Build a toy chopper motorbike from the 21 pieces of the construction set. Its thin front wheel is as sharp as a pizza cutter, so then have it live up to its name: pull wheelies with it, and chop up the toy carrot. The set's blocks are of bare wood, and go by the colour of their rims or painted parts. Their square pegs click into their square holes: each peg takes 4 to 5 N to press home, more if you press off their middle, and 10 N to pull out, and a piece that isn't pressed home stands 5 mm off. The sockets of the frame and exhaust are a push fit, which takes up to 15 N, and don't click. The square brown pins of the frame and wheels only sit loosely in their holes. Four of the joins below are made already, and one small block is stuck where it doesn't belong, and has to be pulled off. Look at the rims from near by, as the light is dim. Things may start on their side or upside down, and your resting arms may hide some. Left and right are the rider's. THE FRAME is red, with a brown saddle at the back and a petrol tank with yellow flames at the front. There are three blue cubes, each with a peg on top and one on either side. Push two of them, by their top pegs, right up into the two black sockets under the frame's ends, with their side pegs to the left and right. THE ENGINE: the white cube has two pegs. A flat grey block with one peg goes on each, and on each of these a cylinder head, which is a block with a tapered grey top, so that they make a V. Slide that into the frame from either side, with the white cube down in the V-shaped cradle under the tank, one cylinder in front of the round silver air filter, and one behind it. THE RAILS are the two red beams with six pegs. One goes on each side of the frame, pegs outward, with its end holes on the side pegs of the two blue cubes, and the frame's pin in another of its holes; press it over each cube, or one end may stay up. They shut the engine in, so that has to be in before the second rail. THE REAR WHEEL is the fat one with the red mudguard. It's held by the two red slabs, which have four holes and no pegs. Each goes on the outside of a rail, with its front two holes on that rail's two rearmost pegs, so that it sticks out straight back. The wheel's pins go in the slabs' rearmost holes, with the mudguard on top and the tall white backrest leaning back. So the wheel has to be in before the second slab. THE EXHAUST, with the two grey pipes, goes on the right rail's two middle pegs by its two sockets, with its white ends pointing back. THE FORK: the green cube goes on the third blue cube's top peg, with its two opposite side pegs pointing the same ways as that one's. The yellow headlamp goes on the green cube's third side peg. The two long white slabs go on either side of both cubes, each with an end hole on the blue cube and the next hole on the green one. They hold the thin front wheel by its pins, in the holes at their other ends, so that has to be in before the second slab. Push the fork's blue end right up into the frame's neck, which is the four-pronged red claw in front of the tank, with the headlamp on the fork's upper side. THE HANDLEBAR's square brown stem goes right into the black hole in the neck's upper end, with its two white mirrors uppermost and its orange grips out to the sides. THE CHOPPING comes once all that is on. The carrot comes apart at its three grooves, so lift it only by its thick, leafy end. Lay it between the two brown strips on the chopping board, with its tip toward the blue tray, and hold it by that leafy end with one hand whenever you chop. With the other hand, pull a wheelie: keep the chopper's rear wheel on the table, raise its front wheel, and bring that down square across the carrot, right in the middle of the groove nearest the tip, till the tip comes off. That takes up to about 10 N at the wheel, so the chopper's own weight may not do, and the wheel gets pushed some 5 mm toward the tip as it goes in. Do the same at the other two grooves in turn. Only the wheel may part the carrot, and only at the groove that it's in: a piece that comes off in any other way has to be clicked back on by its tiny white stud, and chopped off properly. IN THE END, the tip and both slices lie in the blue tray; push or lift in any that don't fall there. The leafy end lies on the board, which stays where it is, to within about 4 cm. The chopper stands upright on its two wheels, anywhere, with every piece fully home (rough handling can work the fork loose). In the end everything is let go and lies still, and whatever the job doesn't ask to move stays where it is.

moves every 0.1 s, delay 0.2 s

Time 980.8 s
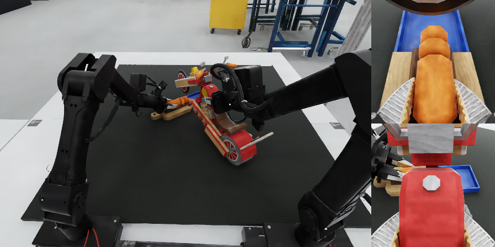C541 R523601399456541580587499549042 L487634435576545546553497415034

R499491502503500501490 L501499502
R499491502503500501490
R499491502503500501490
R499491502503500501490
